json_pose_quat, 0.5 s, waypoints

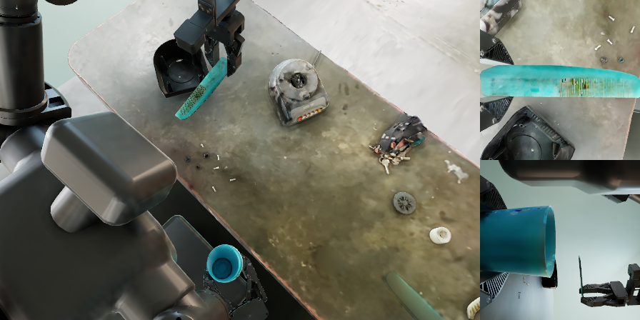R 104 -159 43, 28 96 5, 96 -27 -9, 67. L 429 156 173, -6 -2 -100, -21 98 0, 39. Camera 94 -235 845, 26 26 -93, 70 -71 0
{"right": {"position": [0.104, -0.159, 0.043], "rotation": [0.461, -0.570, -0.387, -0.559], "gripper": 0.067}, "left": {"position": [0.429, 0.156, 0.173], "rotation": [0.028, 0.103, -0.994, 0.005], "gripper": 0.039}}

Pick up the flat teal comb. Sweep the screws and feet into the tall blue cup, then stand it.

{"right": {"position": [0.123, -0.071, -0.112], "rotation": [0.364, -0.638, -0.351, -0.582], "gripper": 0.026}, "left": {"rotation": [0.028, 0.103, -0.994, 0.006], "gripper": 0.000}}
